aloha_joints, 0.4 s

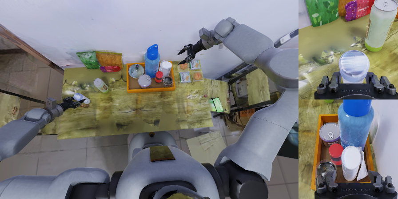R joints -140 -59 66 56 76 6 -63, 613 -205 233, 5 57 -82, 100 -8 0, 69. L joints 97 13 -6 -87 -81 -8 24, 437 500 95, 56 -33 -76, -50 -86 0, 50. Camera 160 34 957, 25 -3 -97, -8 -100 1
[1.699, 0.220, -0.104, -1.512, -1.416, -0.134, 0.426, 0.49, -2.439, -1.025, 1.152, 0.977, 1.319, 0.112, -1.099, 0.68]

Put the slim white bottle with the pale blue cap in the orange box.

[1.660, 0.299, -0.065, -1.618, -1.444, -0.132, 0.384, 0.43, -2.439, -1.025, 1.152, 0.977, 1.319, 0.112, -1.099, 0.68]
